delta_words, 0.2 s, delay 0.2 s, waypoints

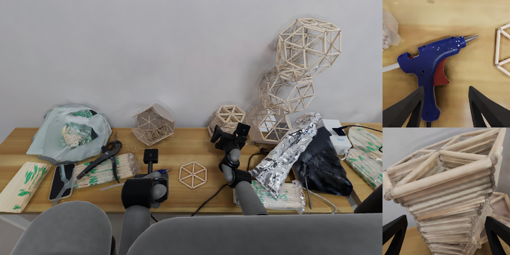R 147 579 542, -5 10 99, 92 38 1, 87. L -121 598 312, -3 84 54, 100 1 5, 49. Base. Camera 658, 0 72 69, 100 0 0

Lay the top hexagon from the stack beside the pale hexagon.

R up 1 ccw 1 close 6 L right 25 up 18 away 19 tipnear 1 cw 5 open 1
